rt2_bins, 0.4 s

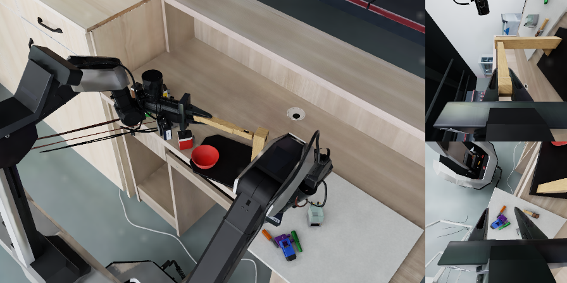R 358 -269 157, -13 43 -89, 93 37 4, 50. L 471 1 219, 32 -95 -1, -2 0 -100, 18. Camera -151 -547 1073, 50 43 -75, 65 -76 0

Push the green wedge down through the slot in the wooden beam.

0 153 97 102 103 117 177 98 128 128 127 128 128 128 255
